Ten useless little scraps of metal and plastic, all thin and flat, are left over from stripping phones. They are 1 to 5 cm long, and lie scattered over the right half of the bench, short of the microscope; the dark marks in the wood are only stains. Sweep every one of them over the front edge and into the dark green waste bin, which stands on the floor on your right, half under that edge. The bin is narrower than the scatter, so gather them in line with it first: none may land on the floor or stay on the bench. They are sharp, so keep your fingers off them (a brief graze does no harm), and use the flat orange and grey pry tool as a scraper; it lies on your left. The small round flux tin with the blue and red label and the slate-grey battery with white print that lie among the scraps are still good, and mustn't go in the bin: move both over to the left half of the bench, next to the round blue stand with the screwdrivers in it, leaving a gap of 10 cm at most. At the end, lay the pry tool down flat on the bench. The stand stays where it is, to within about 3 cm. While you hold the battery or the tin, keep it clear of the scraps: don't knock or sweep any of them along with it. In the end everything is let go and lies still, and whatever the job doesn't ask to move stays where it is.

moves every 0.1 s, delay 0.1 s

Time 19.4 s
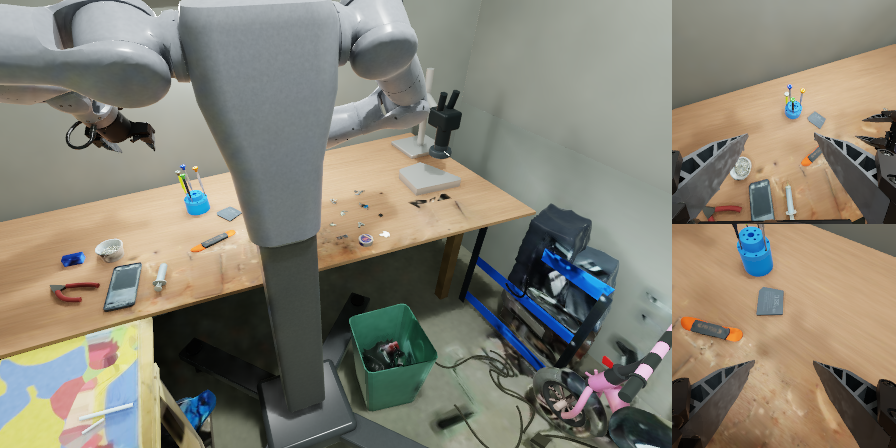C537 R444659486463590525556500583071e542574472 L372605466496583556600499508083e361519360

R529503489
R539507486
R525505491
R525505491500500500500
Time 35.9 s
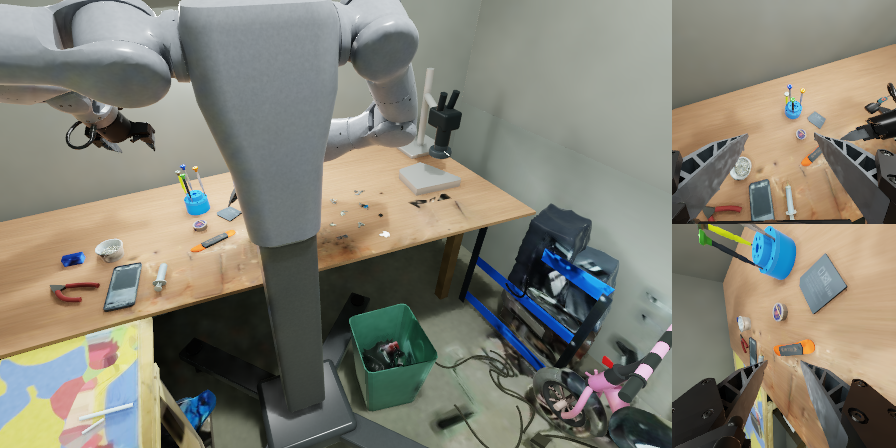C537 R423656475429564472560577524040e535583465 L372605466496583556600499508083e361519360

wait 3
L500502501e499501501
L502507502500503500500e498506503
L503514505500506500500e496512506
L506523506499508500500e494517510
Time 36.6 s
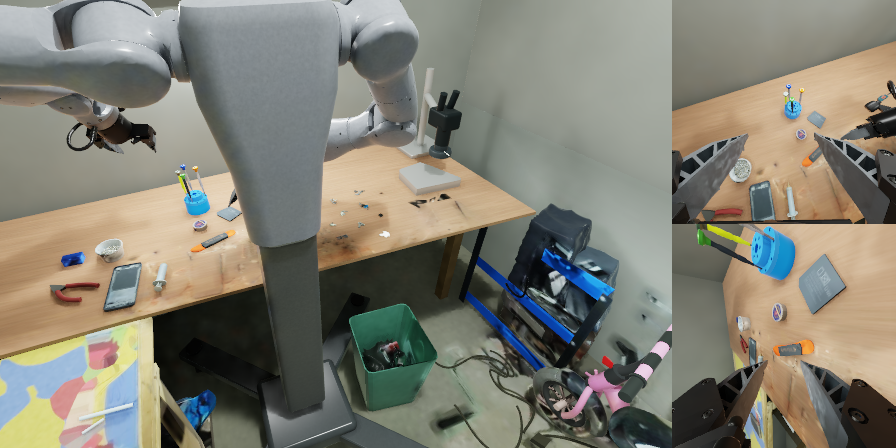C537 R423657475429564472560577524040e535583465 L373607467498582557600499505083e360521361

L509531506498510500500e493522514
L514538504497513500500e493525517
L518543502496515501500e494528520
L521549499494517501500e495530522
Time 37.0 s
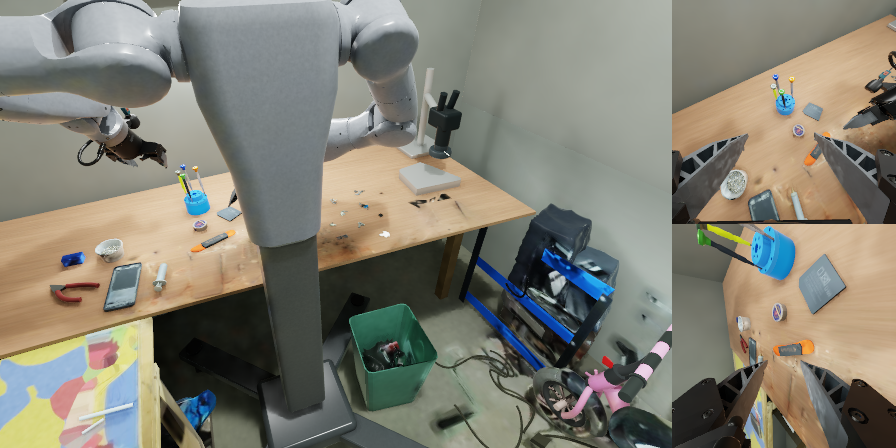C537 R423657475429564472560577524040e535583465 L377620469506584554599501488083e357530367

L524553495493518501500e496532524
L526556490492519502500e499531525
L528556486491520503500e501530526
L526552485491520504500e502529526
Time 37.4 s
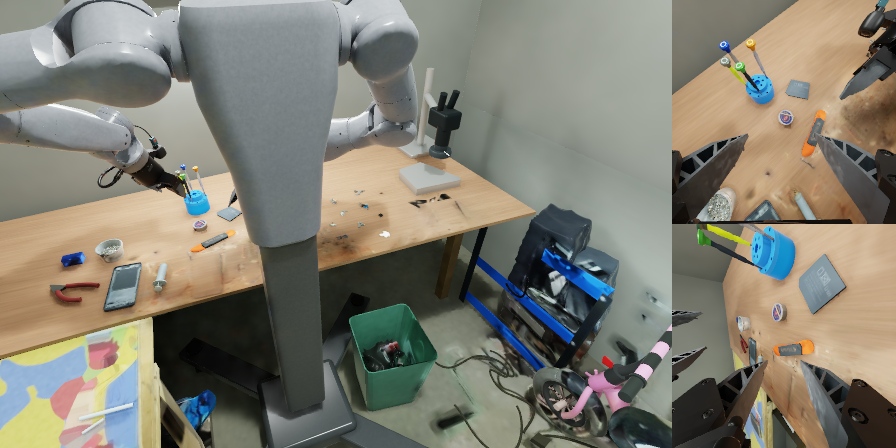C537 R423657475429564472560577524040e535583465 L386642466516589542592502460083e356542376

L524548483491520504500e504526525
L521543483492518504500e505523523
L517537484493516504500e506520521
L513530486493514504500e505516517
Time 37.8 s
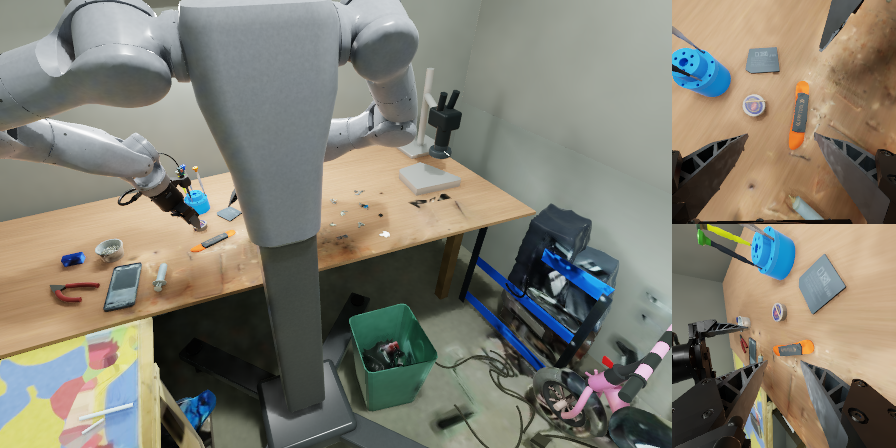C537 R423657475429564472560577524040e535583465 L395661459520595526577502436083e358552386

L509521489495510503500e505512513
L505512494497506501500e503506508
L502505497e501502503
hold
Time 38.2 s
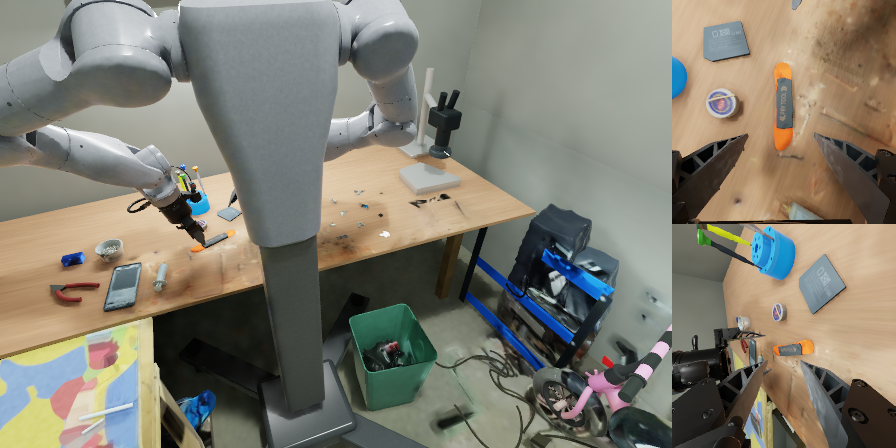C537 R423657475429564472560577524040e535583465 L398668455519597517568499427083e359556390

hold
hold
hold
L500501501500500500488
L501503501500500500488
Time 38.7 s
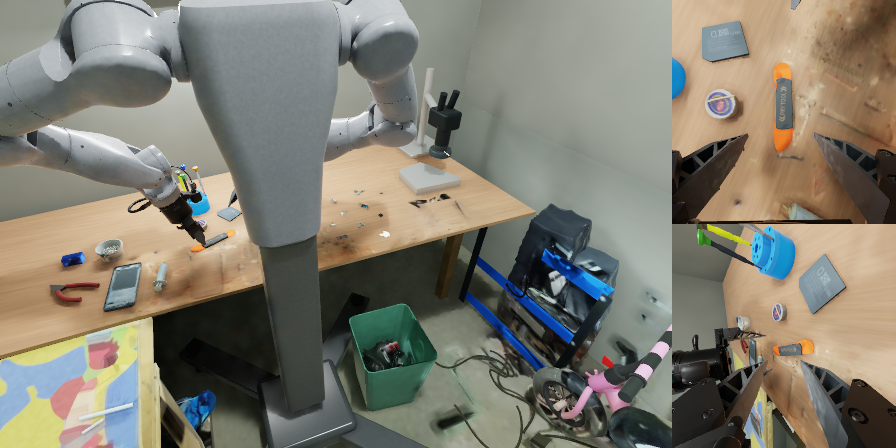C537 R423657475429564472560577524040e535583465 L398669455519597517568499426080e359556391

L502504501500500500494
L502504501
L501503500
L501503500501500500488
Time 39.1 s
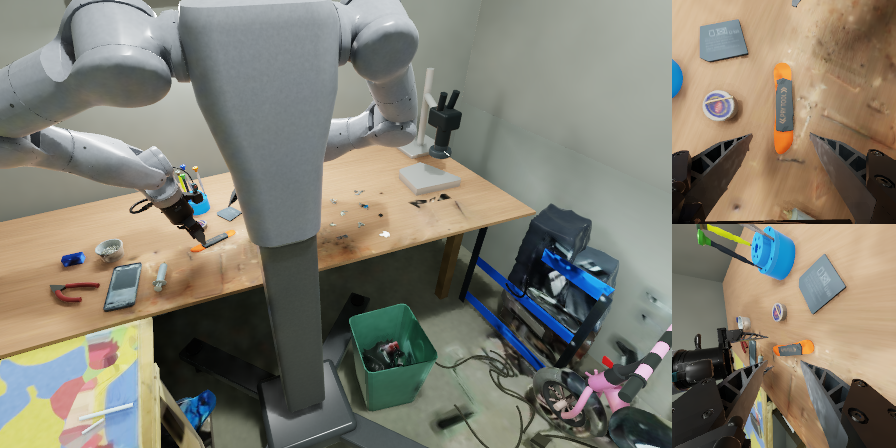C537 R423657475429564472560577524040e535583465 L399670456519597517568499426071e360557392

L502504500501500500488
L502504500500500500494
L502504500
L501503500
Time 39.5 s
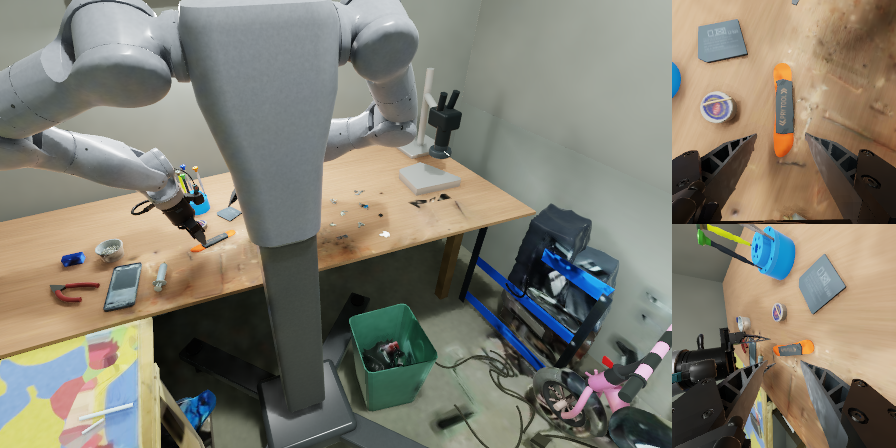C537 R423657475429564472560577524040e535583465 L399671456519597518568500426060e360558392

L502503499500500500488
L502504499500500500488
L502505499500500500494
L502505500
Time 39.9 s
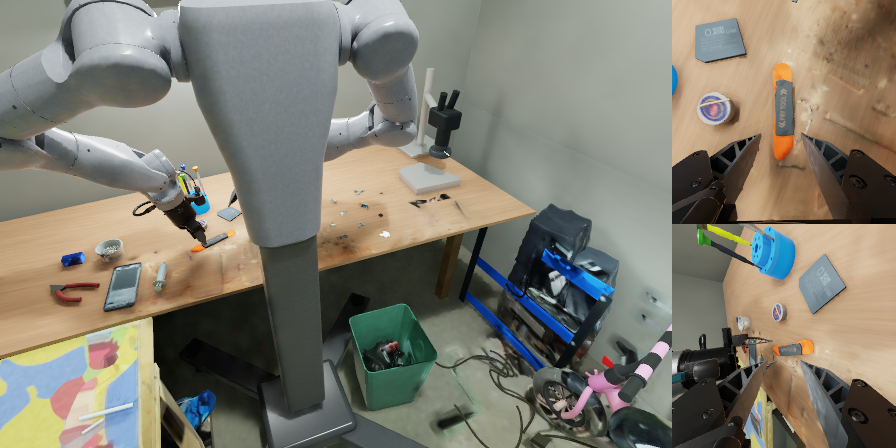C537 R423657475429564472560577524040e535583465 L400672457519597518568500426049e361559392

L502504499
L501504499
L500504498
L501505498
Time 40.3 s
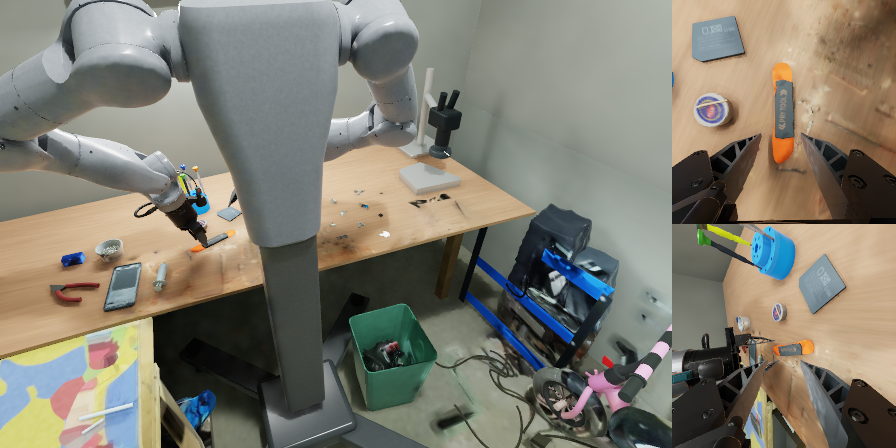C537 R423657475429564472560577524040e535583465 L400673457519596518568500427049e361560393

L501505498
L501505498
L500505499
L500504499
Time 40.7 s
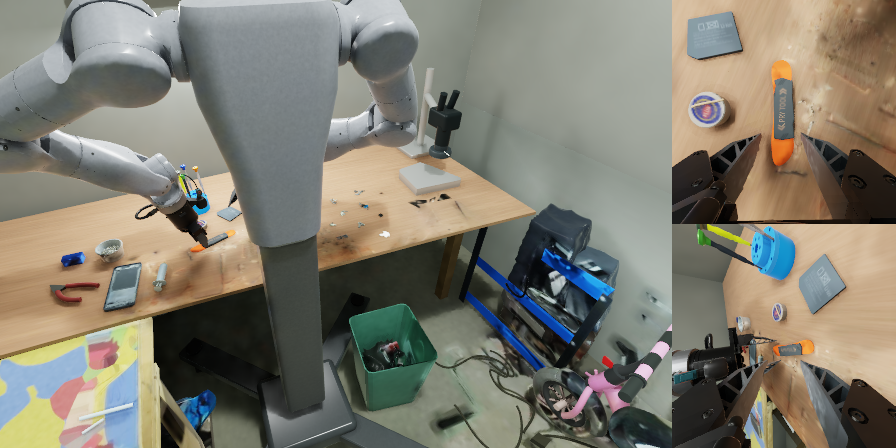C537 R423657475429564472560577524040e535583465 L400675457519596518568500427049e361561393

L500503499
L500503498
L500504498
L500504498
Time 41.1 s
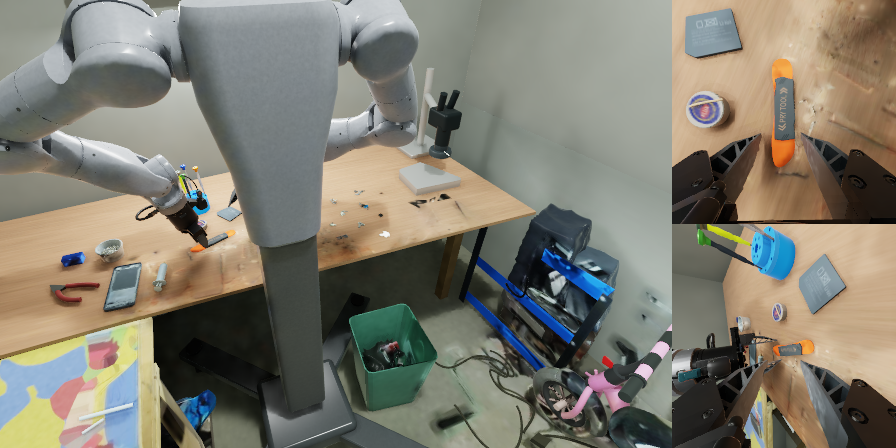C537 R423657475429564472560577524040e535583465 L400675457519596518568500427049e362561394

L501504498
L501504499
L500500500
L500500500
L500499500
hold
L500500498500500500490
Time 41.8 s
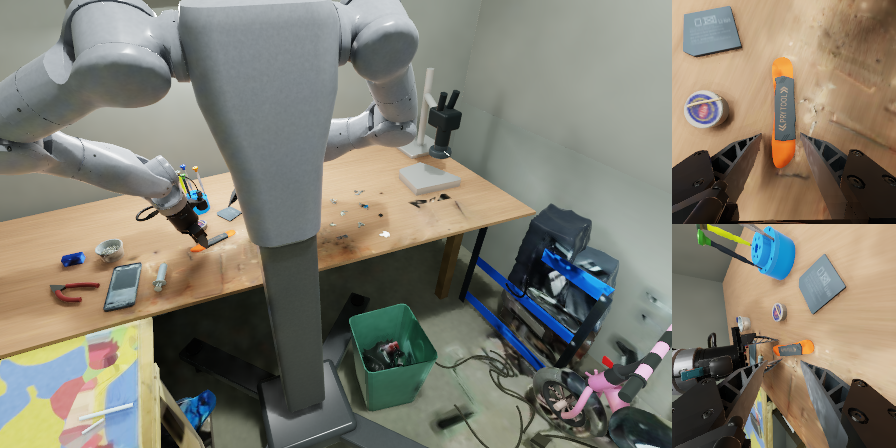C537 R423657475429564472560577524040e535583465 L400676457519597518568500427048e362561394

L501501497500500500490
L500501498500500500485
L501500498500500500490
L500500499500500500495
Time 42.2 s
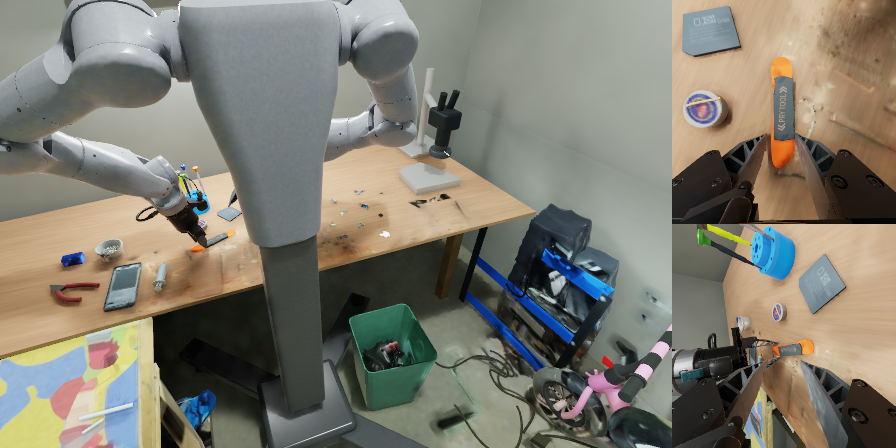C537 R423657475429564472560577524040e535583465 L400676457519597518568500427032e362561394

hold
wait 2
L500501499500499500492
L500501499500499500492
L500501498500500500494
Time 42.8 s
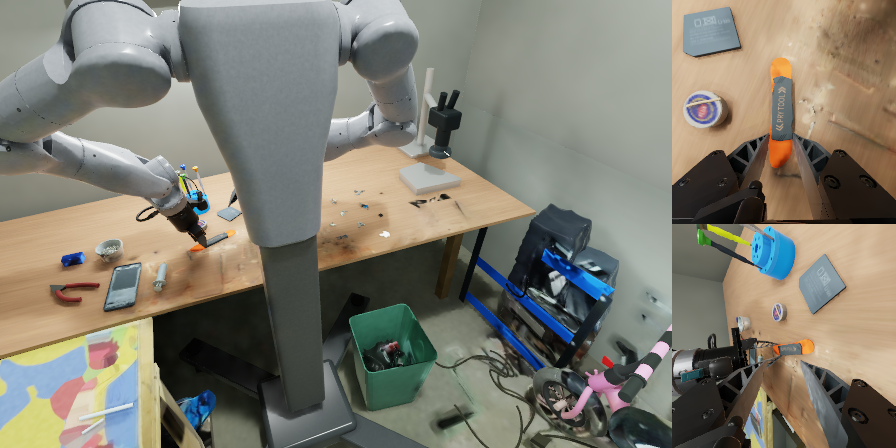C537 R423657475429564472560577524040e535583465 L400676457519596518568500427028e362561394

L500500498500500500494
L500500498500500501494
L500501499500500501504
hold
L502496500499497498500
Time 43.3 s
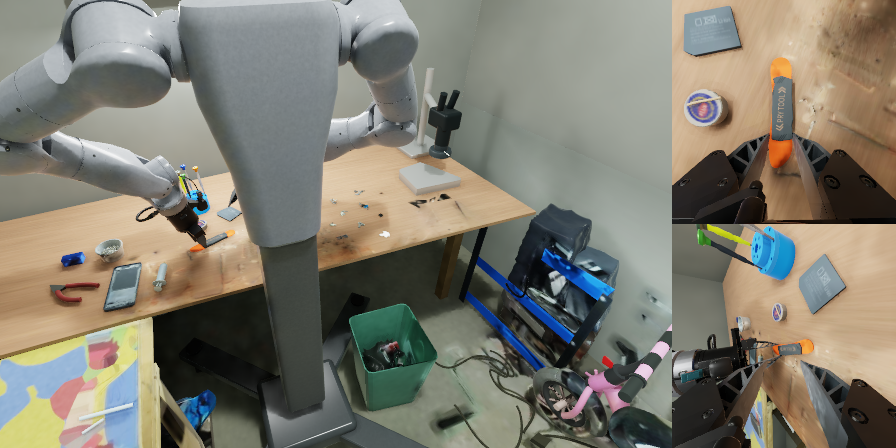C537 R423657475429564472560577524040e535583465 L400676456519597518568501427028e362561393

L503492500499495496500
L505492502499490494500
L507495502498486491500
L507496502498486491500
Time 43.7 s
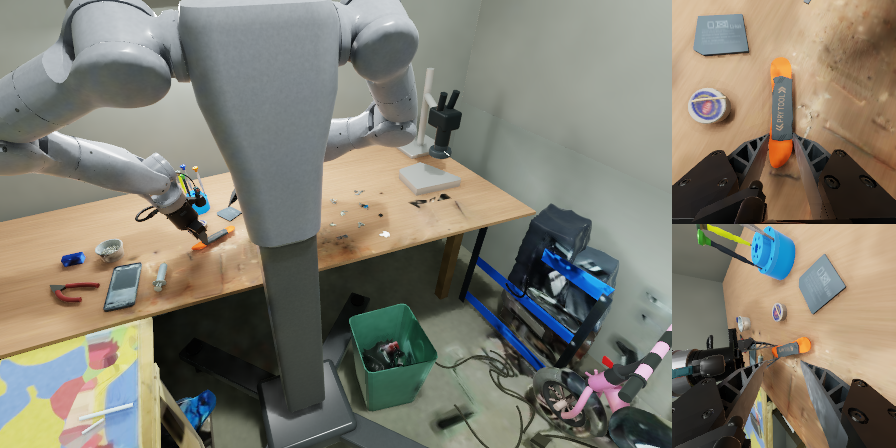C537 R423657475429564472560577524040e535583465 L402673457524595519576493435028e361561392

L505497503498485491500
L506497503498485491500
L505497502498485492500
L506497502498485491500
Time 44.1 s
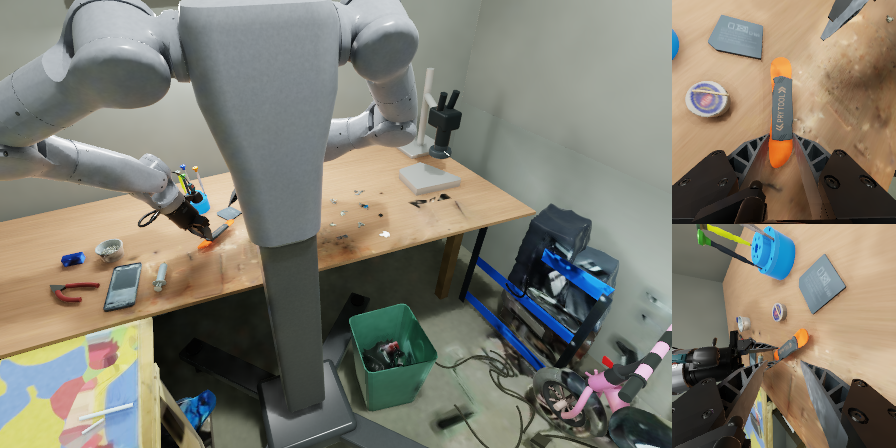C537 R423657475429564472560577524040e535583465 L405672458533592522586480454028e362562389

L506497502498486491500
L505497502498486492500
L505497502499485491500
L506497502498485491500
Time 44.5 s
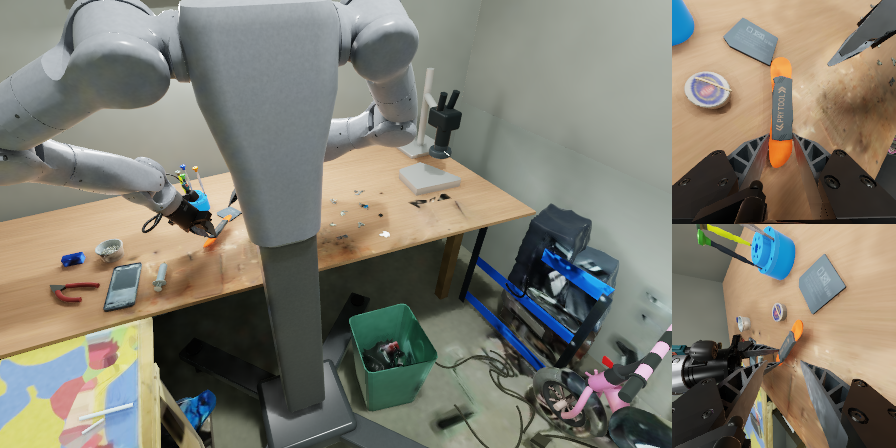C537 R423657475429564472560577524040e535583465 L408670459540588527591467474028e362562387

L505498501498486492500
L503498502499492495500
L503499500499492496500
L504497502499489494500
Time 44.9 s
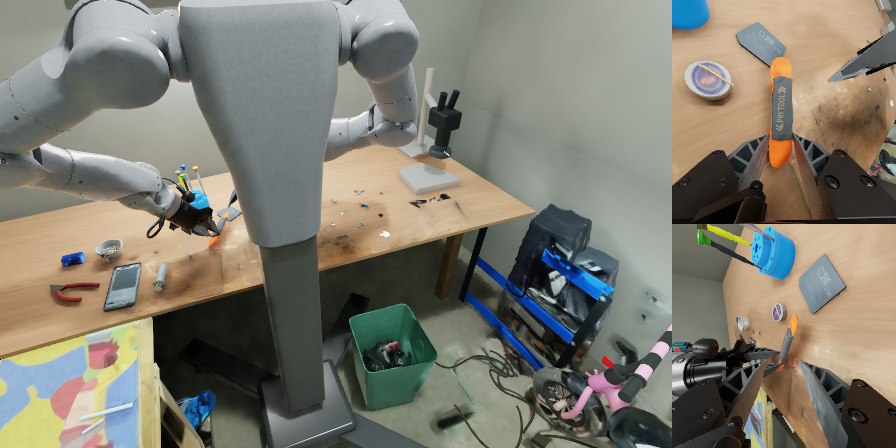C537 R423657475429564472560577524040e535583465 L410669460544584532590457490028e363563384

L505498500498491494500
L503498501499492495500
L503498502499492495500
L503498500499492495500
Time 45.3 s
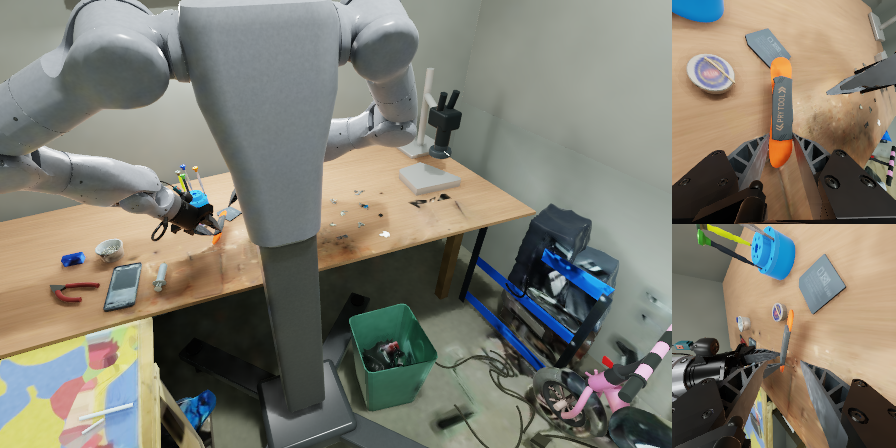C537 R423657475429564472560577524040e535583465 L412668460546581537586449503028e363563382

L503498502499493496500
L503499500499494496500
L504498502499493496500
L504498501499493495500
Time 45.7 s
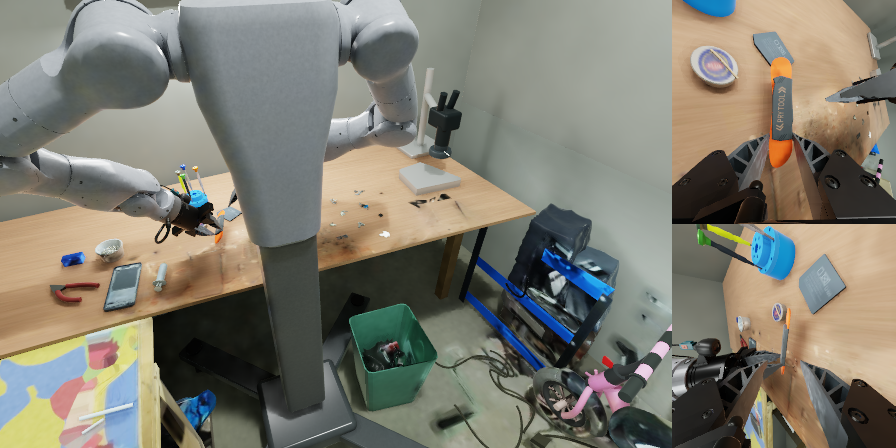C537 R423657475429564472560577524040e535583465 L413668461547579540582444513028e363564381

L504497502499493495500
L503498500499496497500
L502499500500496498500
L503498502500493496500
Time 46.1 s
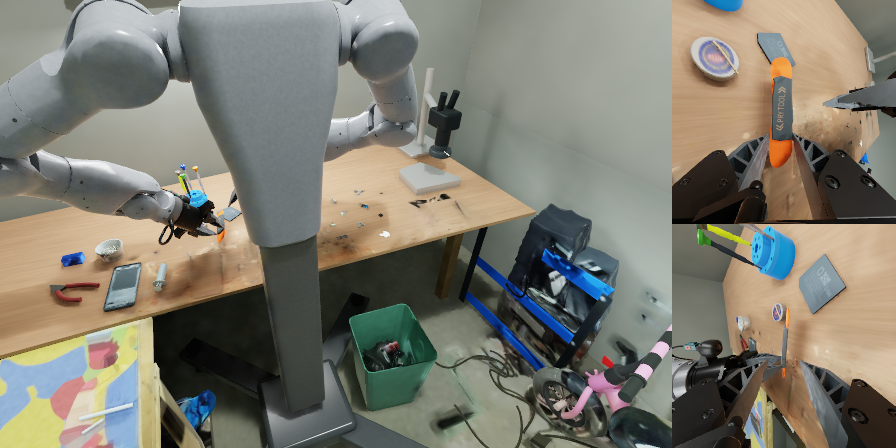C537 R423657475429564472560577524040e535583465 L415667461548576543577440520028e364564380

L504498501499492496500
L504498501499493496500
L503498500499496497500
hold
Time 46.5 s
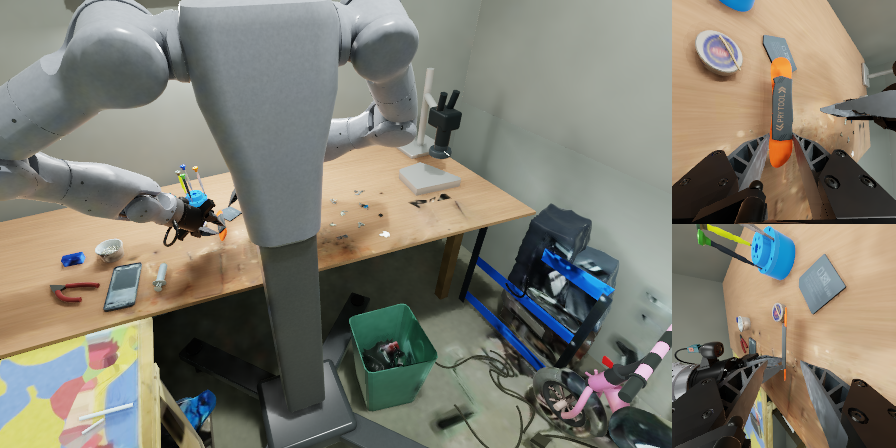C537 R423657475429564472560577524040e535583465 L416666462548574547571436528028e364564379

hold
hold
hold
R492507497500500500489
R485514495500500500489
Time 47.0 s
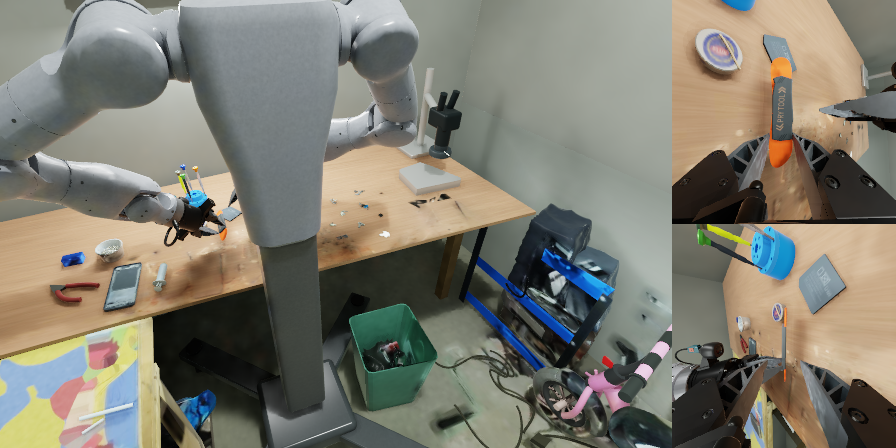C537 R422657475429564472560577524037e534584465 L416666462548574547571436529028e364564379

R483514492500499500494
R486511494
R489508496
R491507497
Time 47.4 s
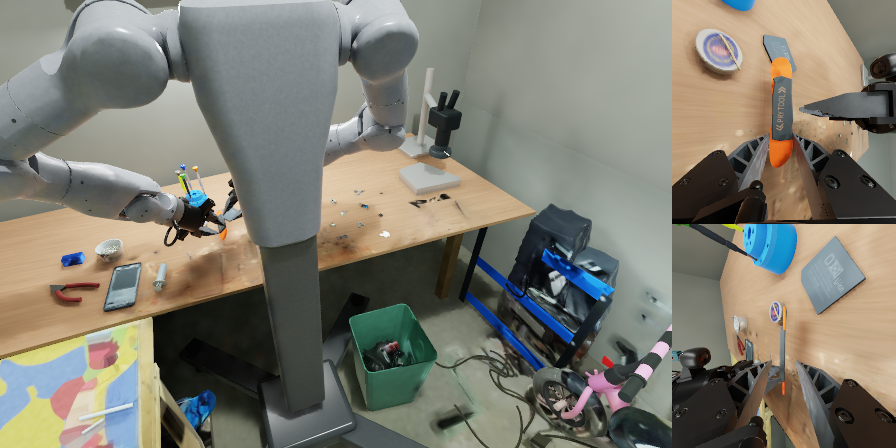C537 R417662473429564472560577524030e528586464 L416666462548574547571436529028e364564379

R493506497
R494504498
R495504498
R495503499
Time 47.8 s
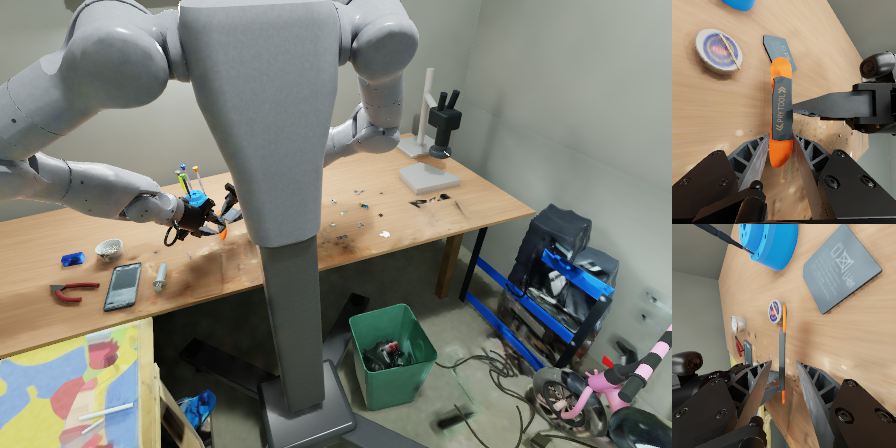C537 R414664472429564472560577524030e525587463 L416666462548574547571436529028e364564379

R496503498
R496503499
R496504498
R497502499500500500471
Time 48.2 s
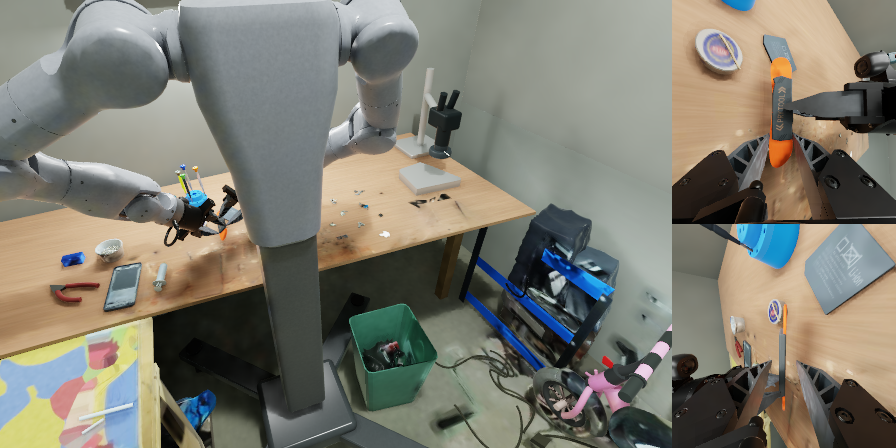C537 R413666471429564472560577524030e523587463 L416666462548574547571436529028e364564379

R499501500500500500471
R500500500500500500485
hold
hold
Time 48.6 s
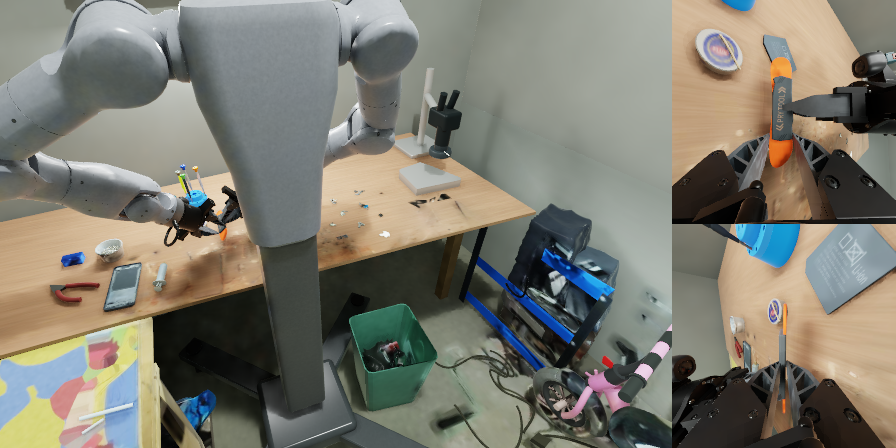C537 R412666471429564472560577524005e522587463 L416666462548574547571436529028e364564379

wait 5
L500500500500500500518
L500500500500500500518
L500500500500500500511
hold
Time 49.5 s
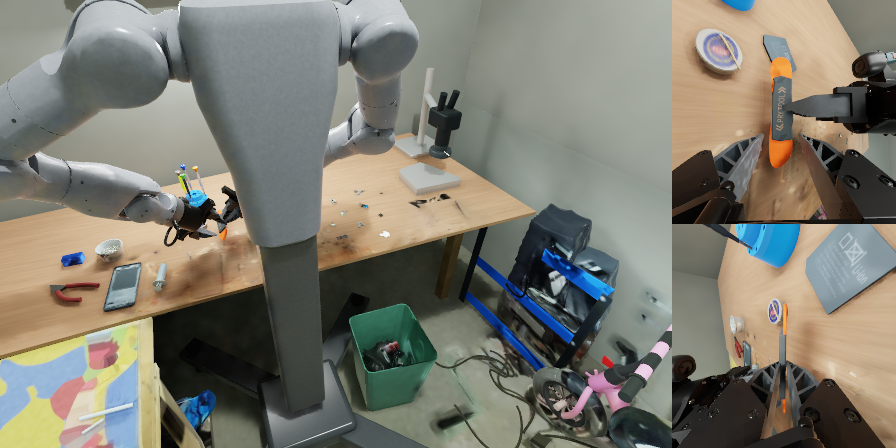C537 R412666471429564472560577524005e522587463 L416666462548574547571436529044e364564378

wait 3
L497496497
L494492494
L492489493
L494491495
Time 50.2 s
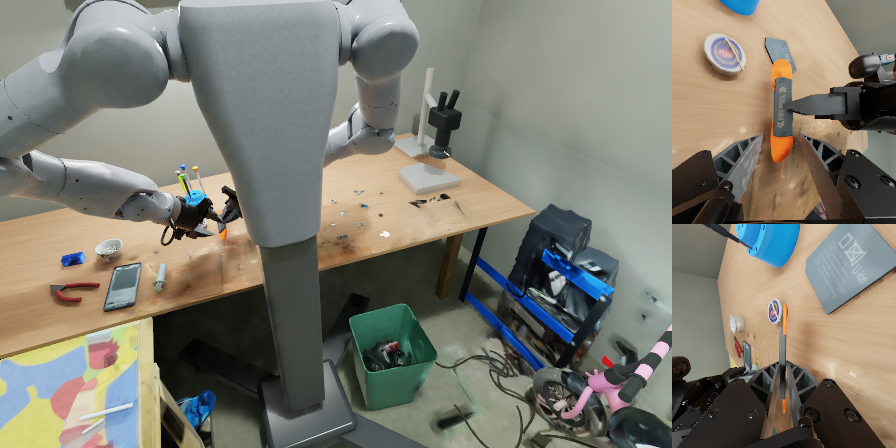C537 R412666471429564472560577524005e522587463 L415664460548574547571436529045e363562377

L494491495
L494489494
L493488494500501501500
L494490495
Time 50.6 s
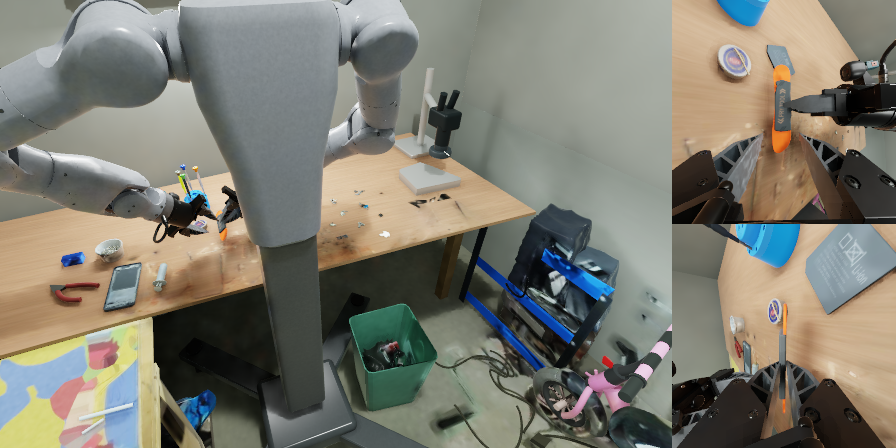C537 R412666471429564472560577524005e522587463 L412660458547574547571436529045e361557375

R509491506503495498496 L490482497501502503500
R518482512507491496496 L484473499502504505500
R521477518509489495496 L480466503503505508500
R522478517509489495496 L478464505503506509500
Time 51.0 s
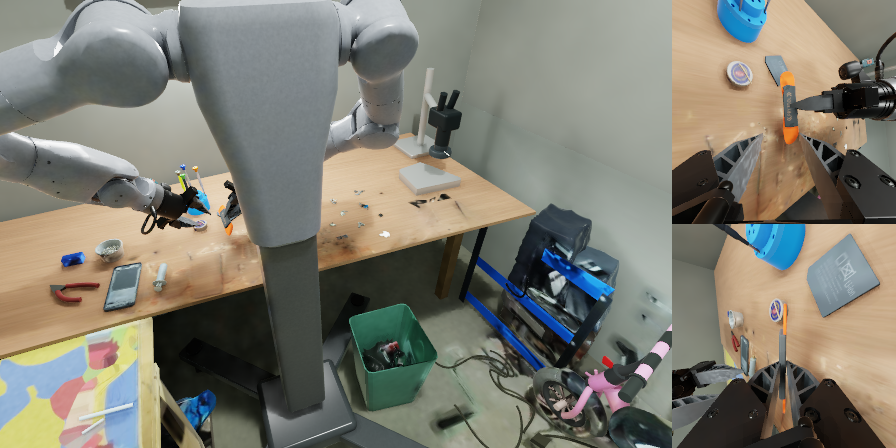C537 R417662473434569469560573534005e525584467 L407651457545576547575439525045e359549373

R521477517509489496496 L479463505503506509500
R522477516509489495496e512475522 L478463505503506509500
R521477517509489495496e511471524 L480463504503506509500
R522477519509488495496 L478463506503506509500
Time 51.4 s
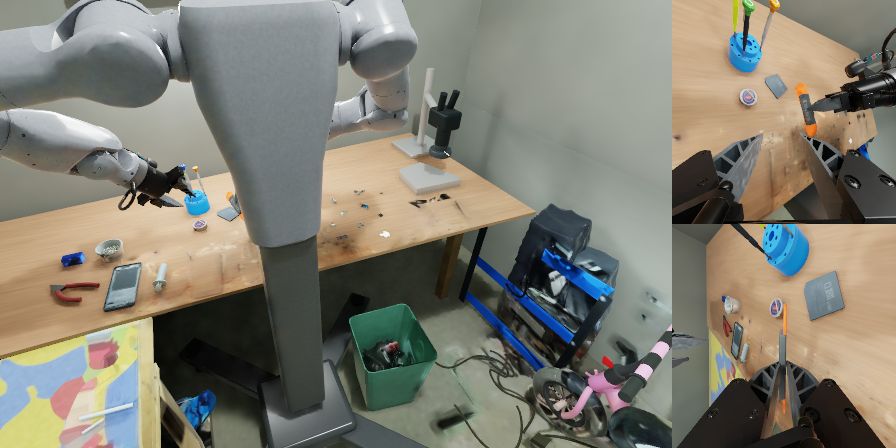C537 R425653478444577468558564551005e531576474 L399637458540580546584448516045e357537369

R522477519509489495496 L479463505503506509500
R521477517509489496496 L479462506504506509500
R521477516509489496496e508466519 L479463505503506509500
R521477517509489495496e506462520 L478463505503506509500
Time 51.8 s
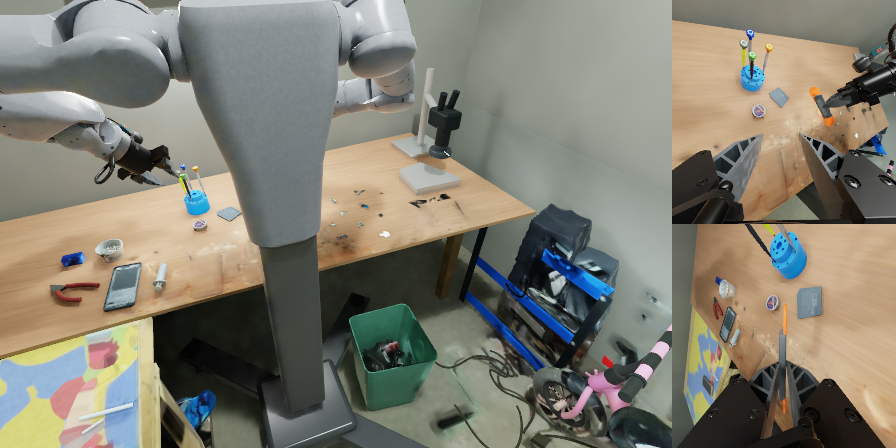C537 R434644484455584469551553568005e534567480 L391622459534583545591459507045e358526366

R522476521510488495496 L479462506504506509500
R521475518509489496496 L479463505504505510500
R521477516509489495496 L479463505503505510500
R521477517509489495496e502453514 L479463505503506509500
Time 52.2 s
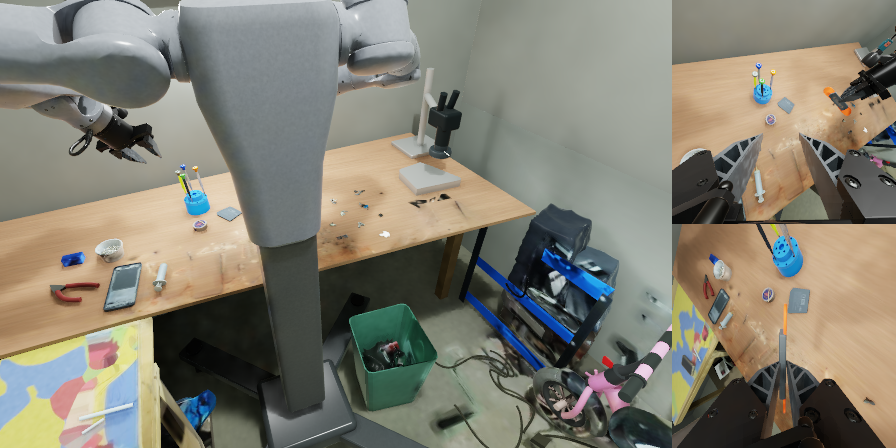C537 R443635490466590472542541581005e537554486 L382607461527585546596471498045e360518362

R512484513506494497496 L487477504502504505500
R504492509504498499496 L494492502
hold
hold
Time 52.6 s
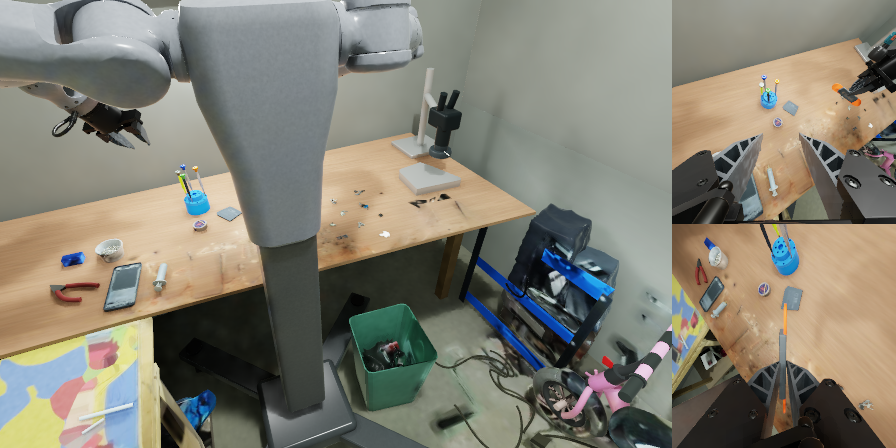C537 R447630494471593476537533587005e537544489 L378600462524585546597477493045e361515360

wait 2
R500502503e500501500
R502507511502502501496e500501500
R504514523505503501496e501503499
R510520533508503501496e502504499
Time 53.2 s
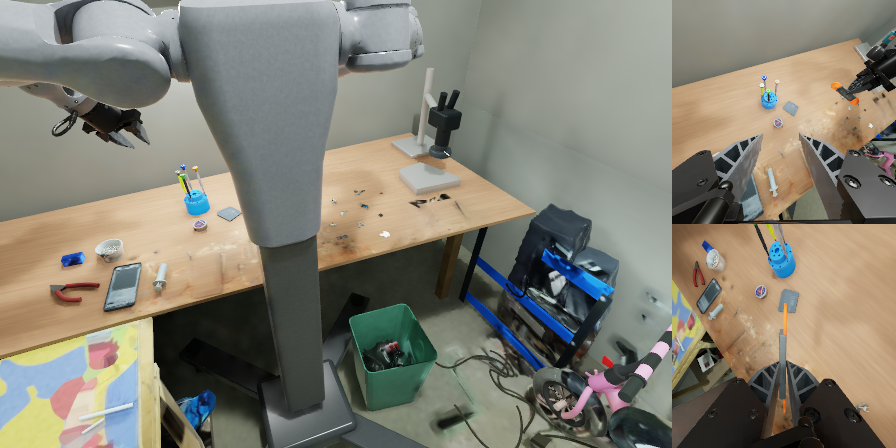C537 R448631497470593480537531587005e537544489 L378600462524585547597477493045e361515360

R514525540509503501496e502505498
R522529545511502501496e503506498
R528532549512500500496e503506497
R537533548512497498496e503507497
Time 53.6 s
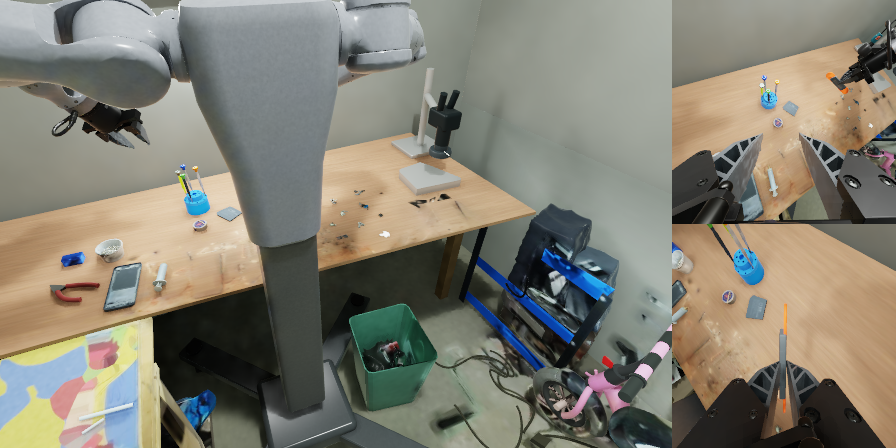C537 R453641515467594495538518591005e538546488 L378600462524585547597477493045e361515360

R543533545512494497496e503507497
R550533540511491495496e504507497
R557532534510489492496e504507497
R562531526508487490496e504507497
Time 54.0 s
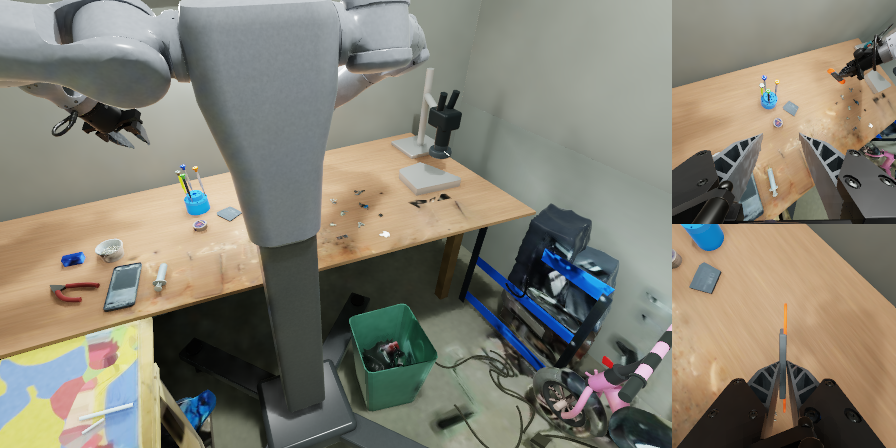C537 R471654534471595509526499597005e540548487 L378600462524585547597477493045e361515360

R565528518505485488496e503506497
R566525513502485487496e503506497
R564521508501486487496e503506497
R559517504500488487496e503505497
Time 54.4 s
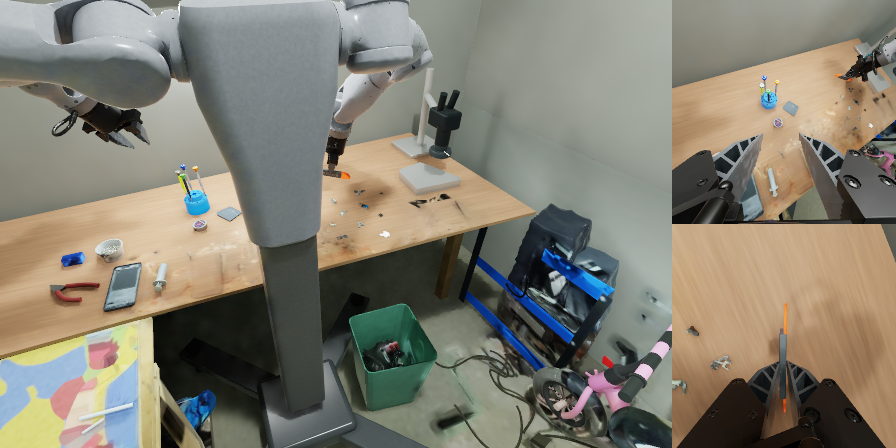C537 R497664541485598510501490599005e541550486 L378600462524585547597477493045e361515360

R551512500498491489496e502504498
R539508500498493492496e502503498
R525505500499496495496e501502499
R510503499e500501500
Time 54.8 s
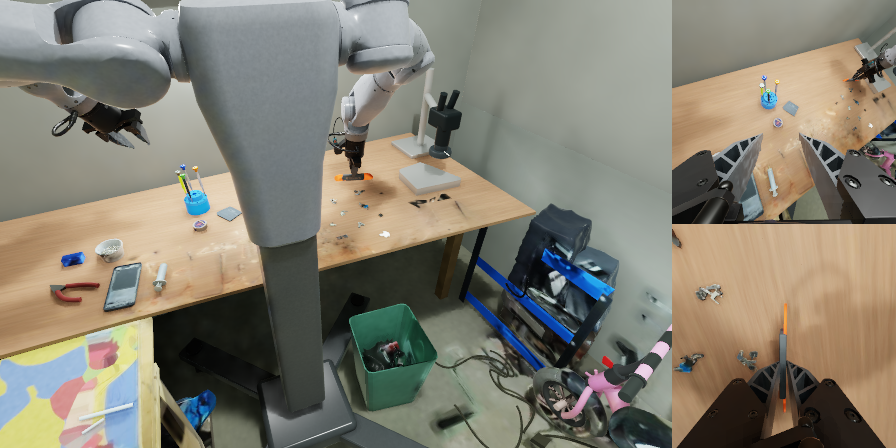C537 R515668542498600508487492599005e542552485 L378600462524585547597477493045e361515360

R502501499
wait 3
R500502500
R500505500
R500506500
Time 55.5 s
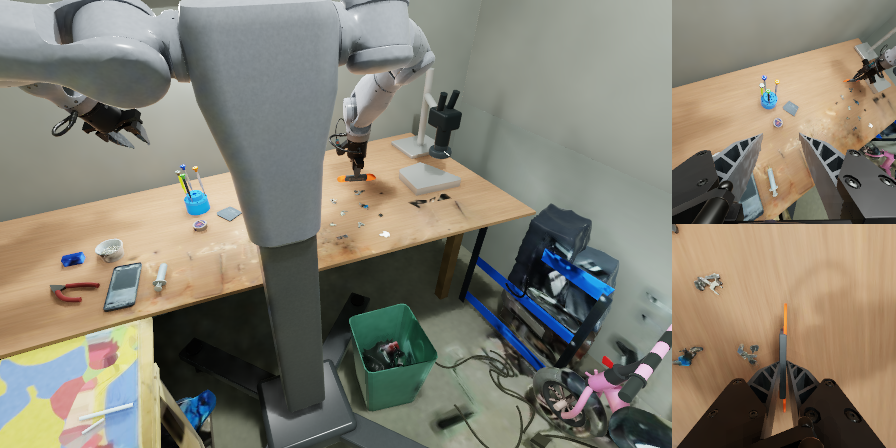C537 R517669542499600507486493599005e542552485 L378600462524585547597477493045e361515360

R500505499
R500504500
R500505500
R499505500
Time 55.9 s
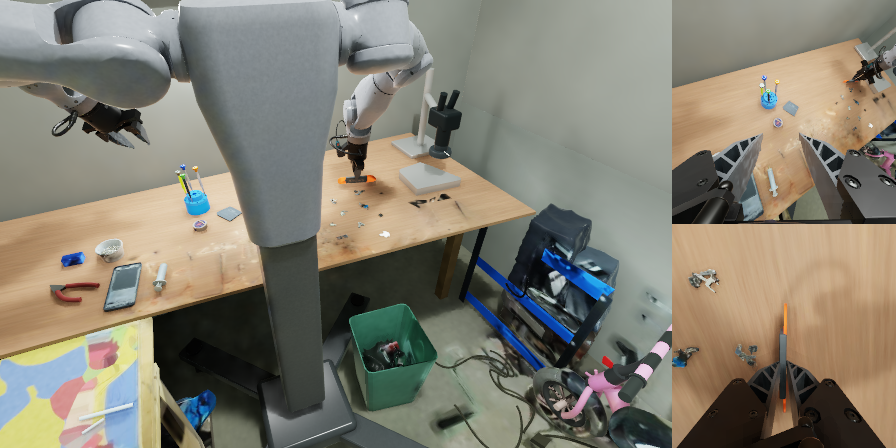C537 R517671542499600507486493599005e541553485 L378600462524585547597477493045e361515360

R499505499
R499504499
R499504500
R499503500
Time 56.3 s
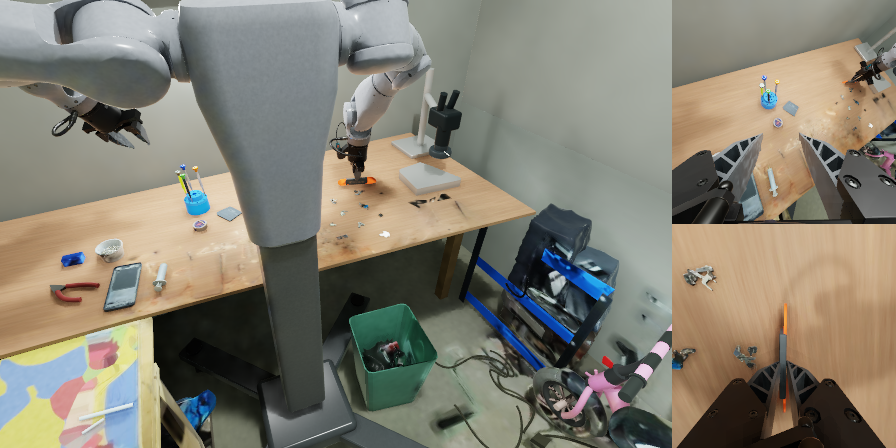C537 R517672541499600507486493599005e540554485 L378600462524585547597477493045e361515360

R499504500
R499504500
R498504500
R500500500
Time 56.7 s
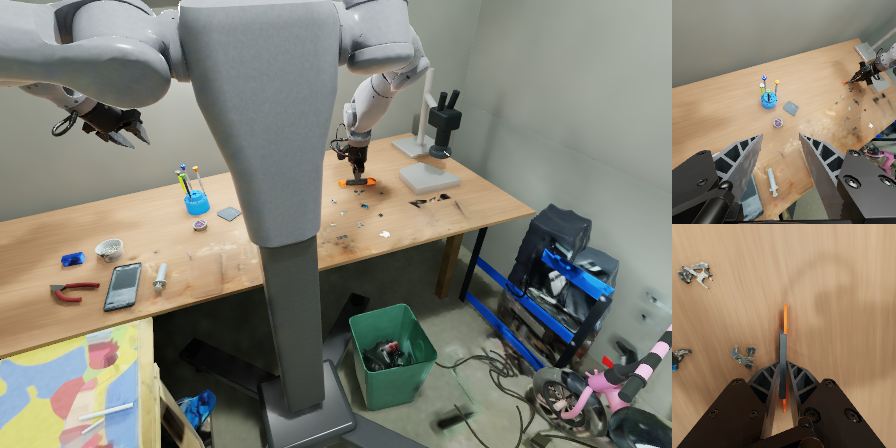C537 R518673542499600507486493599005e539555485 L378600462524585547597477493045e361515360

R500500500
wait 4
R499501492497500499496
R499501484495500499496
R500500478495500499496
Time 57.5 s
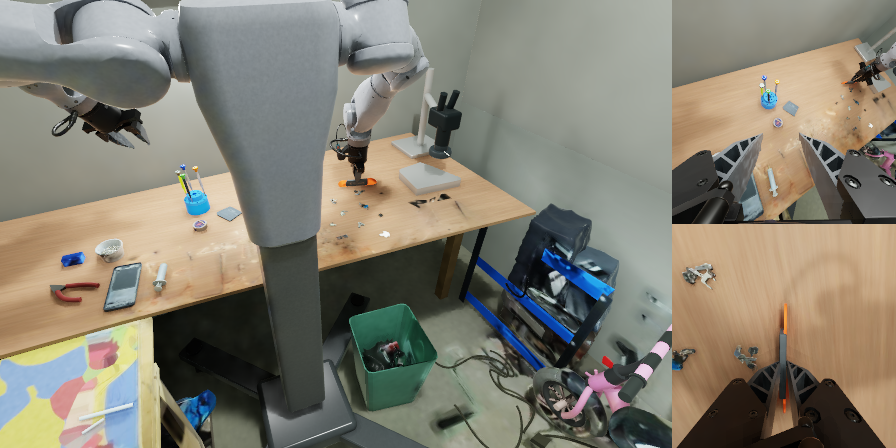C537 R517673540499600505486495599005e539555485 L378600462524585547597477493045e361515360

R504500473495500499496
R506501470
R507501469
R508500467
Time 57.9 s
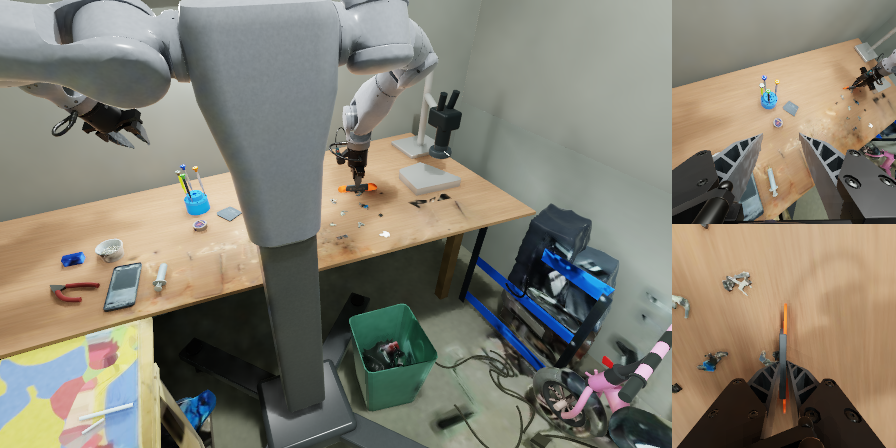C537 R518673530500600501486499599005e545552484 L378600462524585547597477493045e361515360

R508500467
R507501468
R507500468
R507500467
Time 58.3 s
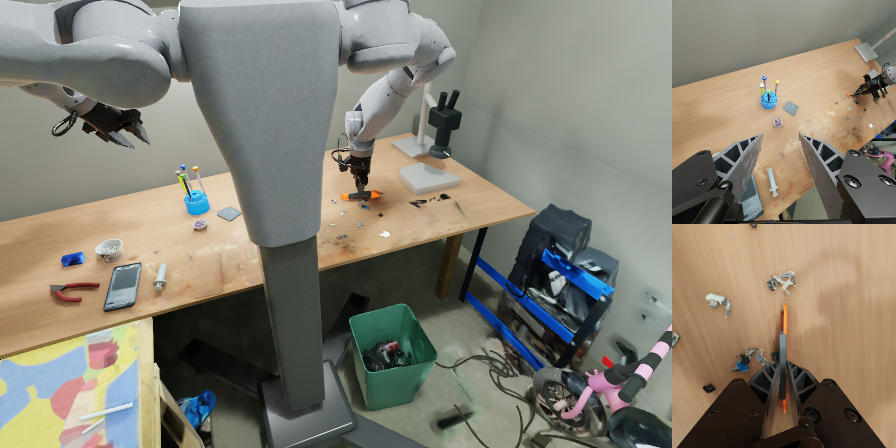C537 R520673518500600500486500599005e553549480 L378600462524585547597477493045e361515360

R507501468
R506501468
R507500467
R507500467
